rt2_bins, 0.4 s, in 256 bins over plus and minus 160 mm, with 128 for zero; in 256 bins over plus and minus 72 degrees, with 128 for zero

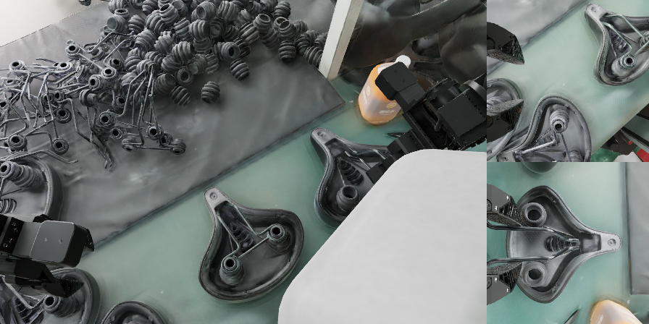R 249 -314 170, 11 1 -99, -2 -100 -1, 49. L 370 262 229, -17 -19 -97, -77 64 0, 50. Camera 145 87 873, 35 -22 -91, -52 -85 0

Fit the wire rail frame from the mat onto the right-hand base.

0 140 128 118 128 131 129 239 128 128 128 128 128 128 118
